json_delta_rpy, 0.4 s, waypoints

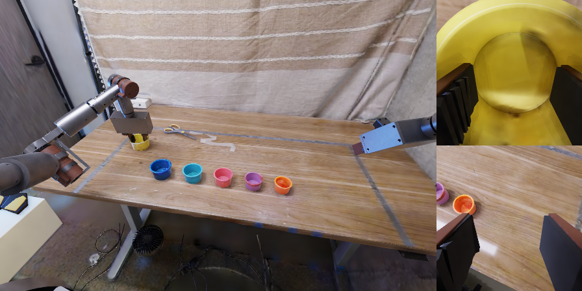R 668 -180 248, 54 34 -77, 54 -84 0, 42. L 744 621 36, 17 5 -98, 30 -95 0, 49. Base. Head 20 36. Camera 144 26 558, 76 28 -58, 34 -94 0

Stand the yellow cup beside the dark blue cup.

{"right": {"position": {"x": 0.0, "y": 0.0, "z": -0.1}, "grip": 0.57}, "left": {"position": {"x": 0.4, "y": -2.3, "z": 30.9}, "rotation": {"roll": -0.2, "pitch": 0.0, "yaw": 0.0}, "grip": 1.00}}
